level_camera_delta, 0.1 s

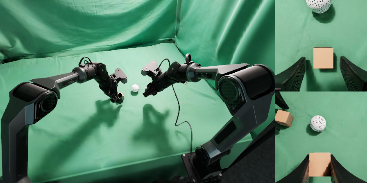R 55 587 518, -40 84 37, 70 2 71, 29. L -99 641 518, 32 93 17, 52 -2 -85, 58. Camera 664, 0 76 65, 100 0 0

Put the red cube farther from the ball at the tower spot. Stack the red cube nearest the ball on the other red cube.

R500500500500500500490 L506502504502501499499
